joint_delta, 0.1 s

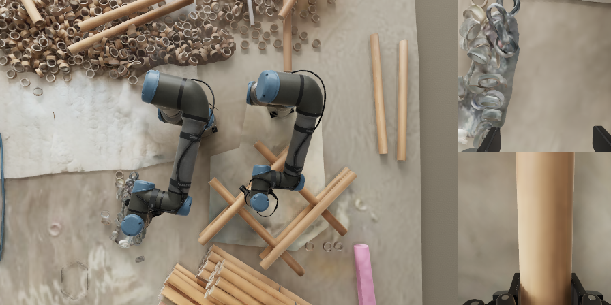R joints -291 -99 -111 -60 89 -140, -427 89 109, 1 0 -100, -87 -49 0, 46. L joints 62 -88 -99 -81 90 150, -366 560 263, 0 0 -100, 4 -100 0, 87. Camera -211 247 1663, 1 -7 -100, -25 -96 7

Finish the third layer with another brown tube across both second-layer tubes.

R499498498504500499528 L500500500500500500501
